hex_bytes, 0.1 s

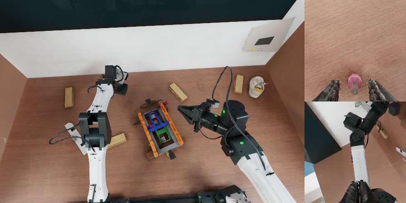R 107 555 275, -79 27 56, -6 87 -49, 0. L -184 828 545, 17 87 47, 94 0 -33, 32. Camera 865, -1 88 48, 100 1 0

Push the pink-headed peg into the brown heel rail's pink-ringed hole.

800800800800800800FFF800805803800800800A9B
